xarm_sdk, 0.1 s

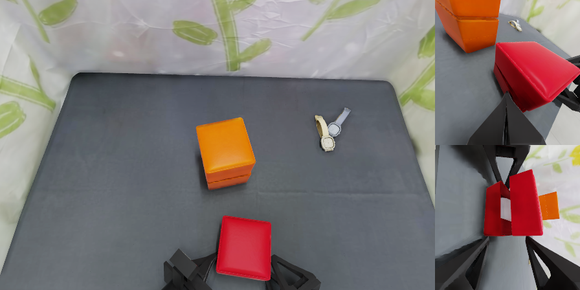R 327 -130 39, 77 50 -39, 50 -8 86, 67. L 352 -13 28, 57 -66 -49, -61 -74 30, 0. Base. Camera 389 -19 552, 38 -2 -92, -4 -100 1
right.set_servo_cartesian([327.0, -129.8, 38.8, 114.5, -18.2, 114.9])
right.set_gripper_position(637)
left.set_servo_cartesian([352.3, -12.7, 28.4, 148.7, -55.3, -12.9])
left.set_gripper_position(0)
base.move(0.0, 0.0, 0.0)

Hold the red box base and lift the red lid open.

right.set_servo_cartesian([331.0, -122.3, 51.2, 113.7, -19.0, 116.1])
right.set_gripper_position(767)
left.set_servo_cartesian([344.1, -22.7, 30.4, 146.6, -54.6, -12.5])
